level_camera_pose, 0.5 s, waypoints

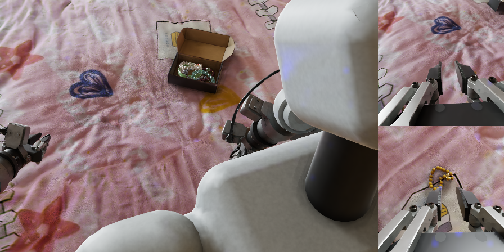R 100 939 502, -33 94 12, 36 0 93, 25. L -365 887 542, 15 62 77, 98 0 -20, 20. Camera 1021, -1 84 54, 100 1 0
R525735375467594512536500593025 L409722385515562577598500480020

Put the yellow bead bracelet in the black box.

R527735370468594512535500594026 L409722385515562577598501481021
